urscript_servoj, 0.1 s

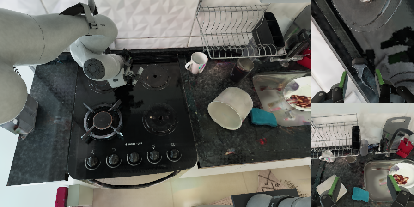R joints -7 -70 -42 -172 -11 156 -32, 347 -620 444, 83 1 -56, -1 -100 -2, 85. L joints -21 57 -3 -80 127 176 -20, 698 40 52, 66 -25 -70, -54 48 -69, 51. Camera 81 -6 776, 46 -9 -88, -10 -99 5
servoj([-0.1266, -1.2243, -0.7400, -2.9962, -0.1954, 2.7292, -0.5525]) # right
rq_move(2) # right
servoj([-0.3742, 0.9895, -0.0516, -1.3979, 2.2133, 3.0767, -0.3456]) # left
rq_move(103) # left

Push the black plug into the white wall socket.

servoj([-0.3982, 1.0292, -0.0205, -1.3448, 2.1452, 3.0898, -0.2910]) # left
rq_move(101) # left
